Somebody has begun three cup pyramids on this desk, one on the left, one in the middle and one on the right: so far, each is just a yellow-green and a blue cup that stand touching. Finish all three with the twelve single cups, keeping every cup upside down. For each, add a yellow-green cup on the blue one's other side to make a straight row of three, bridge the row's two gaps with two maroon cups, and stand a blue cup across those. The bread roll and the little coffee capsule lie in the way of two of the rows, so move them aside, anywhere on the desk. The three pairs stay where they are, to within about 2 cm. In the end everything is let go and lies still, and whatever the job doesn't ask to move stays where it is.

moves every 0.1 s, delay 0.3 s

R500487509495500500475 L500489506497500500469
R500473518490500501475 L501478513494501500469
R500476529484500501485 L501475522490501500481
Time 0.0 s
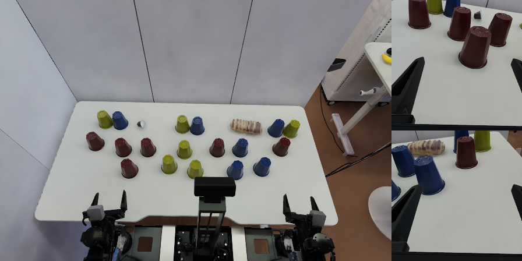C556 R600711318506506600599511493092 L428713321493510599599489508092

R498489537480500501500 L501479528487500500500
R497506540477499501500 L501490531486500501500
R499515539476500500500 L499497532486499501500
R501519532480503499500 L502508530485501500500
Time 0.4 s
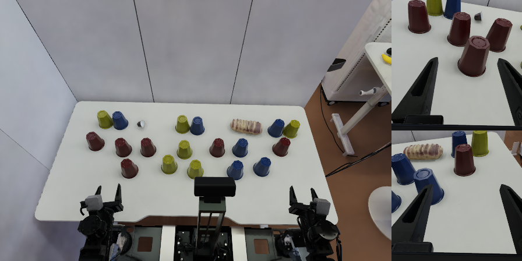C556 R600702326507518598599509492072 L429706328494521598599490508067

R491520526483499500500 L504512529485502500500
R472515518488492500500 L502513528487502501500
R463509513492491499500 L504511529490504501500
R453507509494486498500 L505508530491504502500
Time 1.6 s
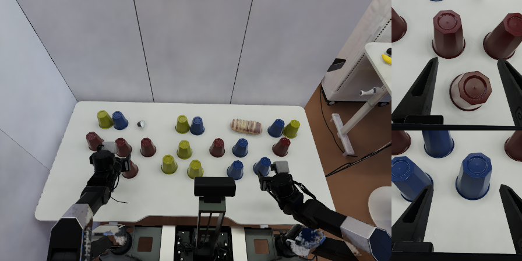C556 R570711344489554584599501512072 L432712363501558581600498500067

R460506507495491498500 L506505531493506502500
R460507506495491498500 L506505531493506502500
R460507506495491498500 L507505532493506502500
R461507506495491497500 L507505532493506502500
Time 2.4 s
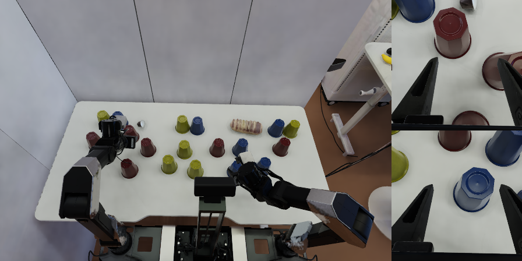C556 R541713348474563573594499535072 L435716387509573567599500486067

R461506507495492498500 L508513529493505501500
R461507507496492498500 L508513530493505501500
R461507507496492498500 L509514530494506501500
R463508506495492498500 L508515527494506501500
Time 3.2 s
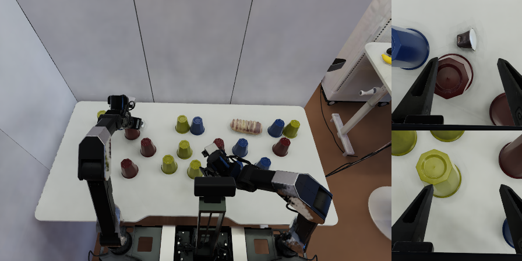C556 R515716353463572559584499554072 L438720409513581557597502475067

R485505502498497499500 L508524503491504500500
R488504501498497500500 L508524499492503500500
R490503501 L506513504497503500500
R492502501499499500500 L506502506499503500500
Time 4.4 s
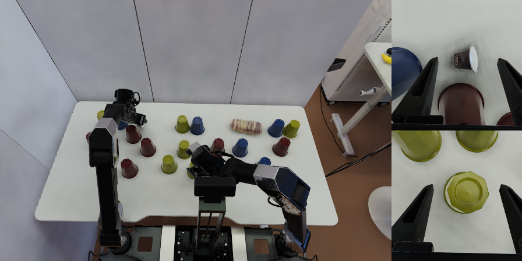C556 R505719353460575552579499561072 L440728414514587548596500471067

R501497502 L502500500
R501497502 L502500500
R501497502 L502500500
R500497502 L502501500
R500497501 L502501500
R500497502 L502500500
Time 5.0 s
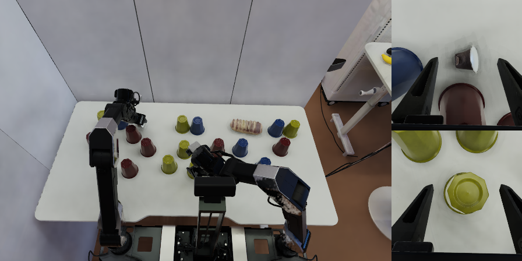C556 R505719354460575553579499561072 L440728414514587547596500470067

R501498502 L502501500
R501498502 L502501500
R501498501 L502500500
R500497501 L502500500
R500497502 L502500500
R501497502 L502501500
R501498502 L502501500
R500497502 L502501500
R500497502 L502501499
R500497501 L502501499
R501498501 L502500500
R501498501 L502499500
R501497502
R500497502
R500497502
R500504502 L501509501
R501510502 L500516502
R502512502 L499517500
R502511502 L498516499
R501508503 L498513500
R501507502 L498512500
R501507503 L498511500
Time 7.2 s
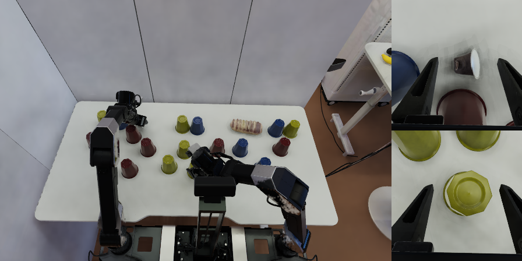C556 R505723354460575553579499561072 L440733415515586548595500470067

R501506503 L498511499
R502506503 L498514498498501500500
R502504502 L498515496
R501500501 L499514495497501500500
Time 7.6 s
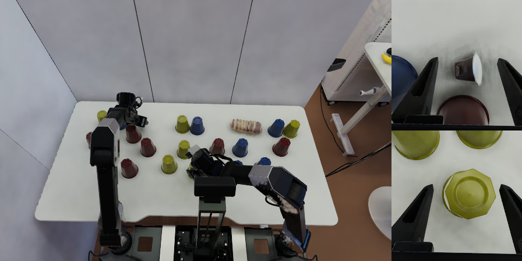C556 R505726354460575553579499561072 L440734416515585550595501470067

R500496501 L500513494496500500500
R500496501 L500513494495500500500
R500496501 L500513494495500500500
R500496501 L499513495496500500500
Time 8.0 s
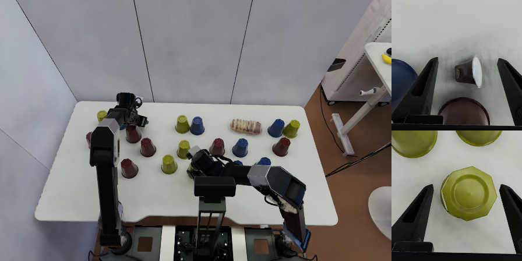C556 R505727354461575553579499561072 L441733417515584552595502469067

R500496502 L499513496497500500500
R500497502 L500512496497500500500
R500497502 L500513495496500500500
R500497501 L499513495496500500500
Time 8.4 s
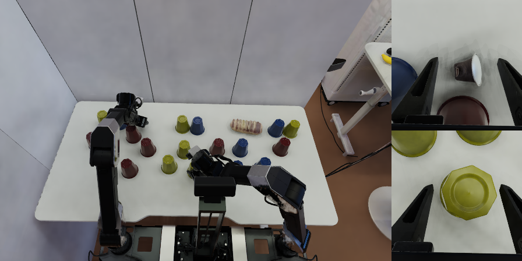C556 R505727354461575553579499561072 L441734416515585551595502469067

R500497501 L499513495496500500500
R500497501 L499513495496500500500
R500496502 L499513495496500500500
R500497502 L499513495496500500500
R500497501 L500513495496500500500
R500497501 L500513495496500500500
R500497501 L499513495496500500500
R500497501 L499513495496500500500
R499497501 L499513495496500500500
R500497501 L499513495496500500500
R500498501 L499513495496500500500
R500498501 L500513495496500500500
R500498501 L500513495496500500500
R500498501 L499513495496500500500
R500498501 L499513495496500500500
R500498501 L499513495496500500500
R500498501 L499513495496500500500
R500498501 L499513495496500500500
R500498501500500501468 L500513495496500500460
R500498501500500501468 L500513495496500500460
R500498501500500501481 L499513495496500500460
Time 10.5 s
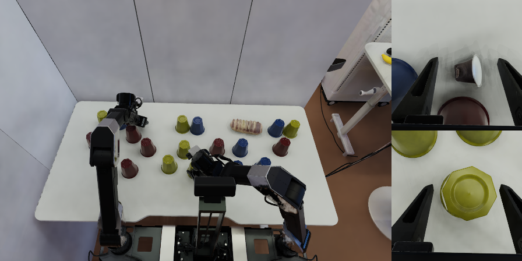C556 R505727354461575553579499561072 L441734416515584551595502469067

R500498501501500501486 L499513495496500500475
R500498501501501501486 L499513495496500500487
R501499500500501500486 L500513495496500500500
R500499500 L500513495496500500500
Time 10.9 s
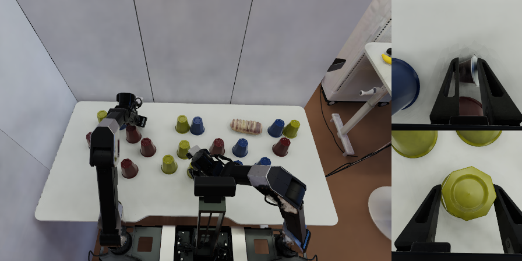C556 R505727354460575553579499561055 L441734416515584551595502469013

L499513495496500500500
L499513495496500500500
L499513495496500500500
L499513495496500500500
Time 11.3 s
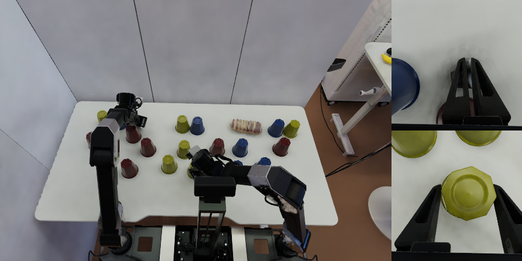C556 R505727354460575553579499561055 L441734416515584551595502469008

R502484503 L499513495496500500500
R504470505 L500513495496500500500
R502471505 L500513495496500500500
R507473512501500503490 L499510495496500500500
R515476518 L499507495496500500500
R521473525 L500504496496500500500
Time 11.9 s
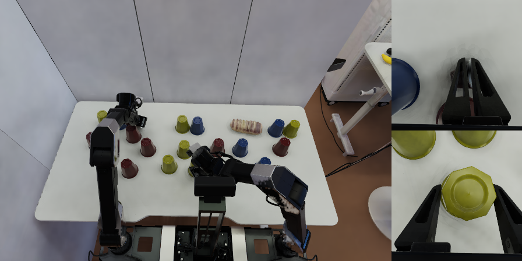C556 R506719355460575553580499561055 L441734416515584551595502469008

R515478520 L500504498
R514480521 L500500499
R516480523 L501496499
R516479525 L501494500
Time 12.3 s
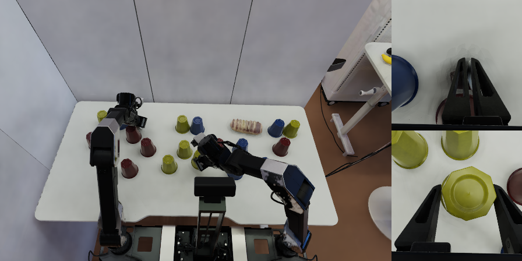C556 R512711362460575553579500561055 L441734415515586548595501469008

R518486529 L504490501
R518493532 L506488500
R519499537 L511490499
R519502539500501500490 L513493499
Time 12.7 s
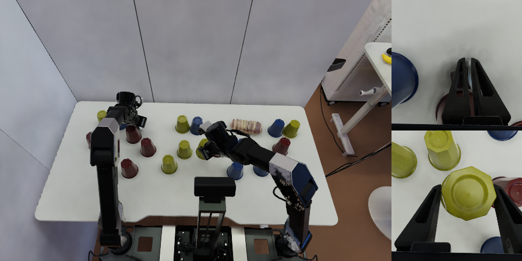C556 R516704369459574553579500562055 L440733415515587547595500470008

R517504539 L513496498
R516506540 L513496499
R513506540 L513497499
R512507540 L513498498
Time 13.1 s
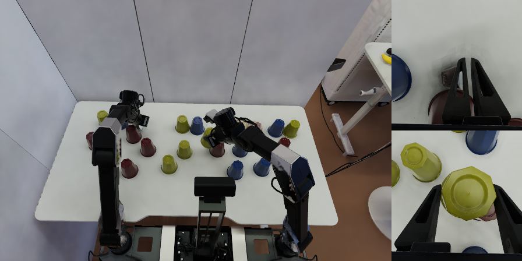C556 R521703382458574553578500562055 L445731414515587546595500470008

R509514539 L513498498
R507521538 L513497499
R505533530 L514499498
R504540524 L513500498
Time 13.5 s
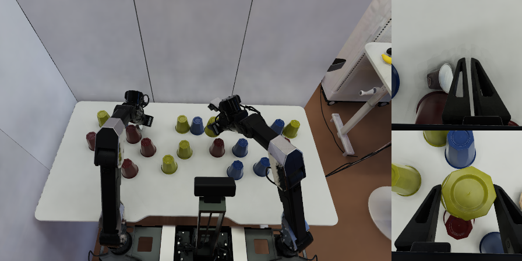C556 R525703397458573554579500562055 L450731414515587547595500470008

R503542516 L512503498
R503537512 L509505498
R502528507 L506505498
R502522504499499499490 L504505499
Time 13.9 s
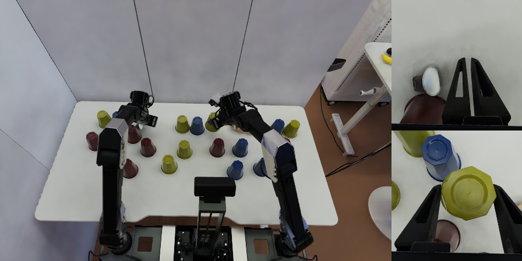C556 R526713405459573554579500561055 L454731413515587547595500470008

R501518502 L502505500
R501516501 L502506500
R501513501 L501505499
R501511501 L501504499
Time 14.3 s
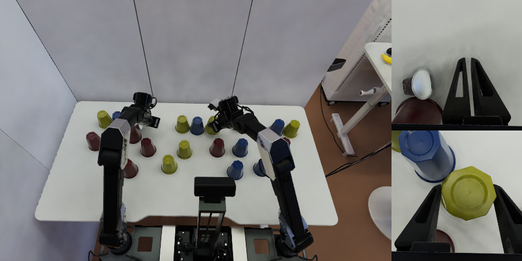C556 R526722407459574553579500561055 L456732413515587548595501469008

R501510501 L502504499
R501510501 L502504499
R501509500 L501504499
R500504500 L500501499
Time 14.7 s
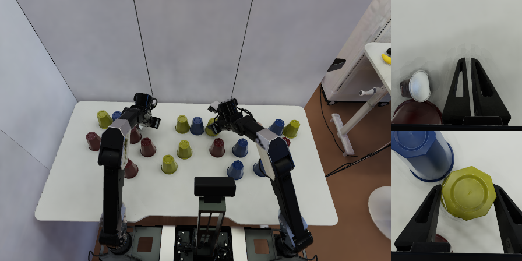C556 R526726407459574553579500561055 L456733413515586548595501470008

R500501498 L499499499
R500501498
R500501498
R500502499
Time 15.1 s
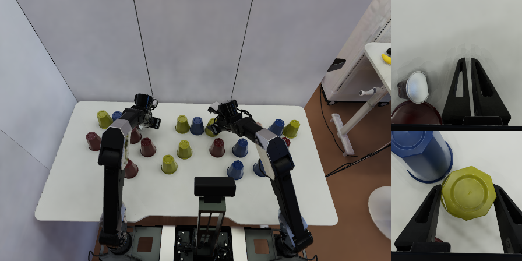C556 R526727408459574553579500561055 L456734413515586548595501469008

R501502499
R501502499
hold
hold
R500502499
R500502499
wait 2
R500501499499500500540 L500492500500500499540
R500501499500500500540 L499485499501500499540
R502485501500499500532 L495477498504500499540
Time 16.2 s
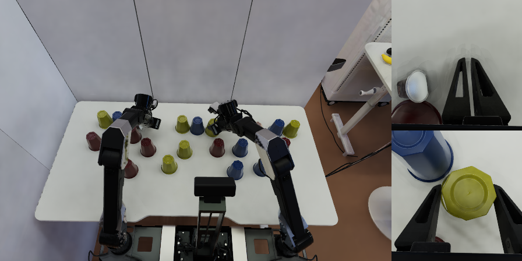C556 R526727407459574553579500562059 L456734413515587547595500469015

R504468501501499500512 L491472496507500498531
R516463505504494501500 L485471492510500497519
R527469505505489501500 L480475489510499497507
R527483505503494500500 L485486491506499498500
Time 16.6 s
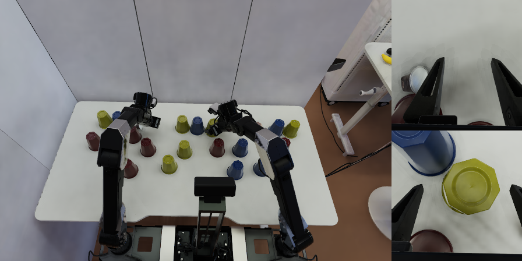C556 R527722406458576550576500565096 L455726412517584552595500469068

R530491507503495500500 L487489492506499498500
R532495505504489499500 L486489491508500498500
R538501504504488499500 L482491488508499498500
R543505506504490499500 L482488489509499497500
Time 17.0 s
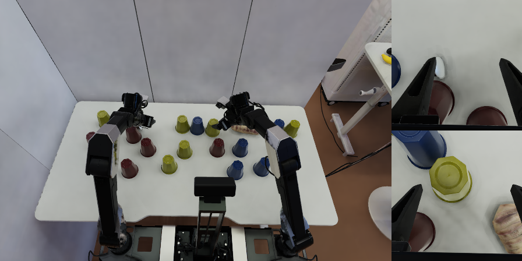C556 R534717407451574547568498574096 L451719409519577560595500470071

R543508506503490499500 L482492488509500497500
R541509506503490499500 L481497488509500497500
R539511506503491499500 L481500488508499498500
R535511506502492499500 L484501489507499498500
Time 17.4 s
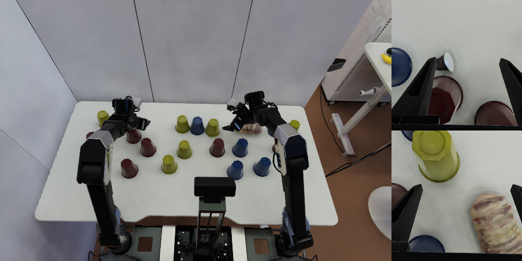C556 R547719407443572540551493586096 L444716405522569569595500470071

R528509505501494499500 L488502491506499498500
R523508505501496500500 L490502493505500499500
R518508504501497500500 L491502494504500499500
R515507503501497500500 L492501496504500499500
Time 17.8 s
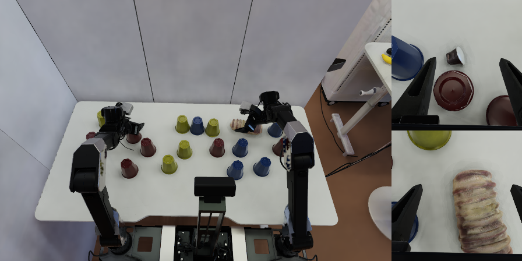C556 R558722408439572534538489592096 L439716402524561576596500470071

R512505503501497500500 L494500496503500500500
R510504503 L495500496502500500500
R510504503500498500500 L496500497503500500500
R509504502501497499500 L495500497
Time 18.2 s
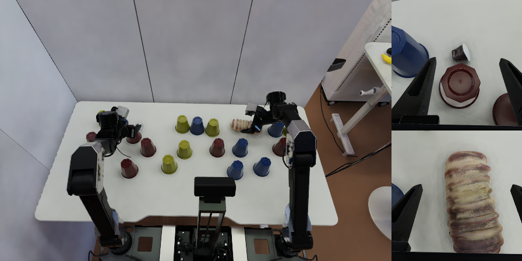C556 R563725409437571531532488594096 L436717400525557578595500470071

R508503503 L496501497502500500500
R504502502 L498500499501500499500
R501499502 L500502500500499499500
R500498502 L500502500
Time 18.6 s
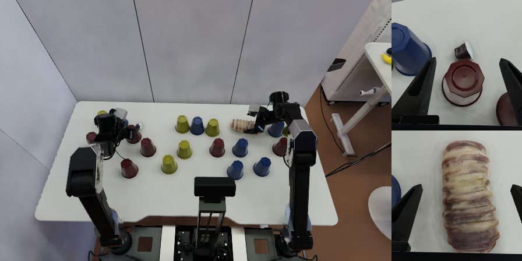C556 R566726409436572529529488595096 L435717399525555580595500470071

hold
hold
hold
R500509504 L499508499
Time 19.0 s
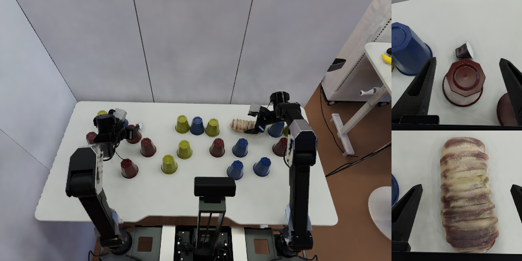C556 R566726409436572529529487595096 L435717399525554580596500471071

R500516507 L499514499
R500519505 L499515498
R500519502 L499515498
R500516501 L499511499
R500513500 L499510499
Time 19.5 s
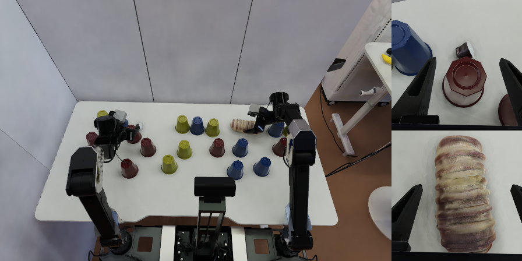C556 R566730411436571530529486595096 L435720399525554581596500471071

R500510500 L498509499
R500509500 L498508500
R500508500 L498508500
R500508500 L499507499
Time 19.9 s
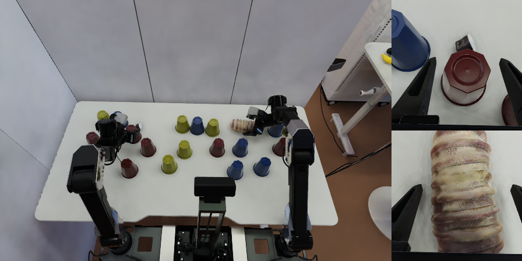C556 R566734411436571530529487595096 L434723399524554581596500471071

R500504500 L500504499
R500499500 L501501500
R500498500
hold
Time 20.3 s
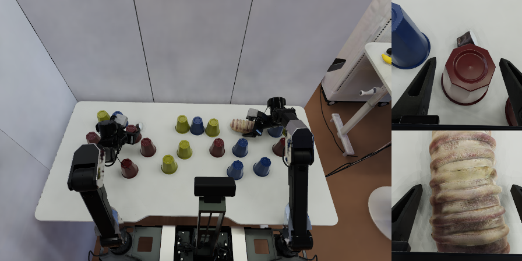C556 R566737411436571529529487595096 L434725399524554581596500471071

hold
hold
R500499500501500500460 L500500500500501500469
R500499500501500500460 L500500500500501500469
R500499500500500500460 L500500500499500500480
